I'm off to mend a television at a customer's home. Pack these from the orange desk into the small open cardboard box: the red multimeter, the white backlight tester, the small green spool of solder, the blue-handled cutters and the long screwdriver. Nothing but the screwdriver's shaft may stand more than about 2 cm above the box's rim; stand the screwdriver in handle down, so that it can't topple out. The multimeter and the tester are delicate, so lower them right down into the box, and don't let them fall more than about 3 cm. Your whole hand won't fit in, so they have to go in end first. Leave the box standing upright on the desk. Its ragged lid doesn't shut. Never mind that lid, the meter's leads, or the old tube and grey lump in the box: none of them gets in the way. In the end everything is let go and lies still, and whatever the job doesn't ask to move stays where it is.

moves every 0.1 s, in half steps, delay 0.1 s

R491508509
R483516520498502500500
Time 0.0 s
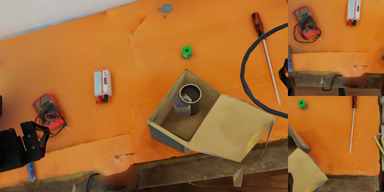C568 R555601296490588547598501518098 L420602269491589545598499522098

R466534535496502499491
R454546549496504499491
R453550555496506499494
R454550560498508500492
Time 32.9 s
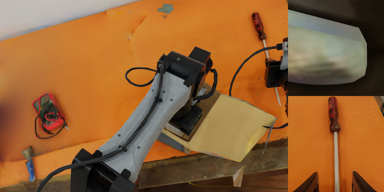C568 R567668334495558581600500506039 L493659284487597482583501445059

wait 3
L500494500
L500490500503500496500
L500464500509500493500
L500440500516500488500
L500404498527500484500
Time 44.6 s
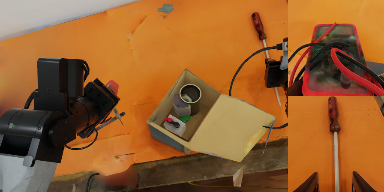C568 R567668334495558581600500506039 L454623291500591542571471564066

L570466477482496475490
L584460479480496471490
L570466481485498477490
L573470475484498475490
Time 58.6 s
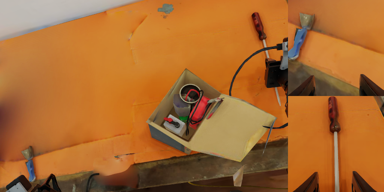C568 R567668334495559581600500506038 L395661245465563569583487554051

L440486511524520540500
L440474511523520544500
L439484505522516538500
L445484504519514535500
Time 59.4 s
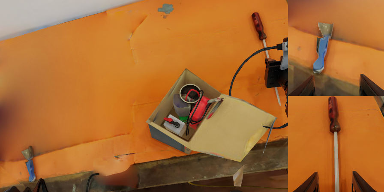C568 R567668334495559581600500506038 L382667243463548580588490547051

L465482503510508524500
L469484503510508524500
L469484501511508522500
L477484503509506520500
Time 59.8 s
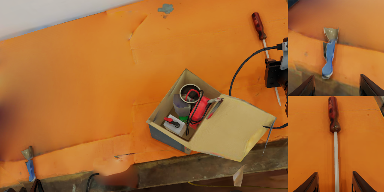C568 R567668334495559581600500506038 L379668242462544581589492545051

L483484503507506519500
L487482506505506517500
L489486504504506515500
L491488505504506513500
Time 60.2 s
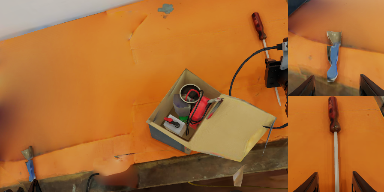C568 R567668334495559581600500506038 L377667242461542582589495545051

L491488505504506513500
L493490503504504511500
L494490501503502509500
L494492501501500506500
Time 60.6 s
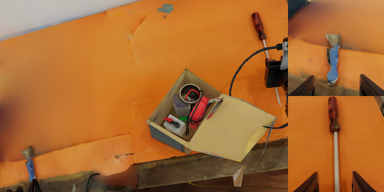C568 R567668334495559581600500506038 L377666243462539584590497543051

L498496500
hold
hold
hold
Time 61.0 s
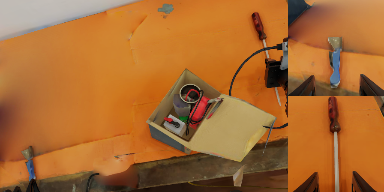C568 R567668334495559581600500506038 L376665243461538584590499543051

hold
L497508504
L495512507
L490524515
L483532518
L481524515
L478518513497494504500
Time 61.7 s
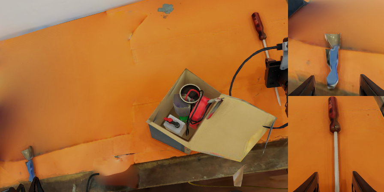C568 R567668334495559581600500506038 L376670245463538585591497541051

L476514510499494506500
L478518511497494504500
L480520509498494502500
L482514509498494502500
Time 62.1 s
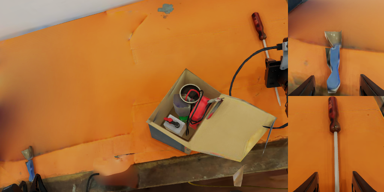C568 R567668334495559581600500506038 L375673247463538585591498541051

L483514507498494502500
L485516506498494500500
L487516506498494500500
L487514506498494500500
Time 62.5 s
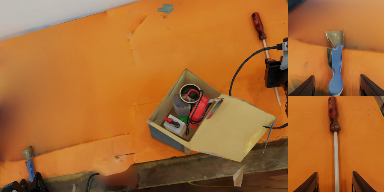C568 R567668334495559581600500506038 L373674248462537585591498541051

L489510504498494500500
L490506500498494500500
L492506499498494500500
L494508499498494498500
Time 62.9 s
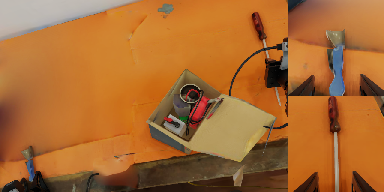C568 R567668334495559581600500506038 L373675249462537585591499541051

L494508499498494498500
L496508499
L498504500
hold
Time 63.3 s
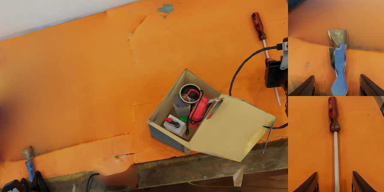C568 R567668334495559581600500506038 L372676249460537584590499543051

hold
hold
hold
hold
L502502500500502498460
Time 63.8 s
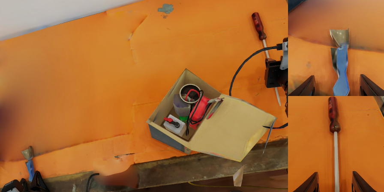C568 R567668334495559581600500506038 L372676248460538583590499544051

L502502500500502498460
L502500500500502498468
L502502500500502498483
L502500500500502498483
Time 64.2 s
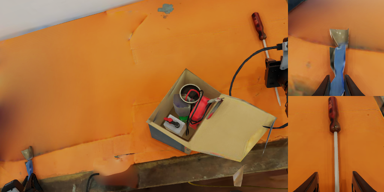C568 R567668334495559581600500506038 L372676248460538583590499544017

L502500500500502498483
L504492501
L506482501
L523458508495498493490
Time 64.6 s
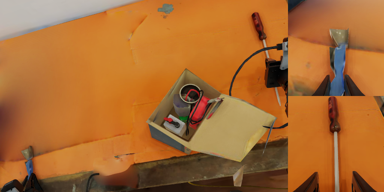C568 R567668334495559581600500506038 L372676249460538584590498544017

L540434514492496489490
L571418525487492482490
L593426529483486469490
L600460522478482458490
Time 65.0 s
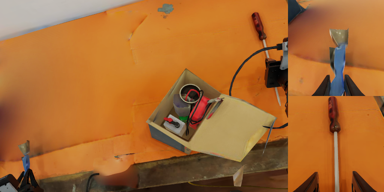C568 R567668334495559581600500506038 L378662253462540583591500542017

L593488511477478452490
L583508501473474449490
L554512494478476460490
L543490497481476469490
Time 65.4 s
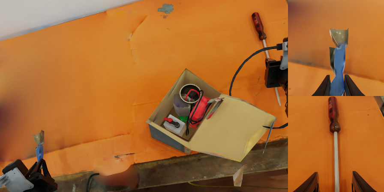C568 R567668334495559581600500506038 L395655259468553579589488544017

L542476503482474473490
L555458513484476475490
L537462508488480484490
L534464501488476484490
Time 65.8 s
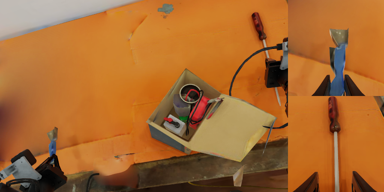C568 R567668334495559581600500506038 L406652262474564573586480548017

L538468502485474481490
L552454514487476480490
L533454511492478487490
L529456507492474487490
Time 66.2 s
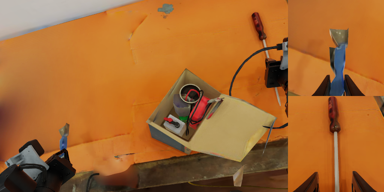C568 R567668334495559581600500506038 L416647265480572566582475552017

L535462508488472484490
L552454516489474482490
L534458513494476489490
L529460511492474489490
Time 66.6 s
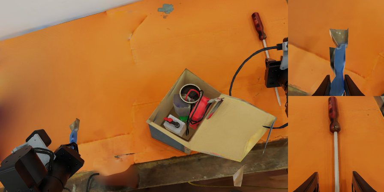C568 R567668334495559581600500506038 L426642269485578560577471557017

L535460511490474486490
L550452520488476484490
L536458516494478487490
L534462513494476487490
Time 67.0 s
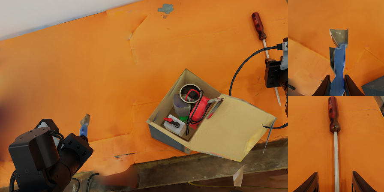C568 R567668334495559581600500506038 L435637272490584554572469562017

L539462512492476487490
L553454520490478484490
L540460518494480489490
L536462514494478489490
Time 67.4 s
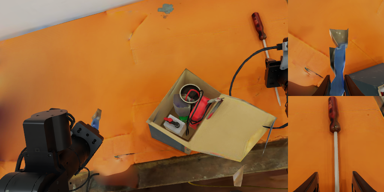C568 R567668334495559581600500506038 L445632276495588548566467568017

L543464513490478486490
L555456521488478484490
L542464519494482487490
L544468515492482487490
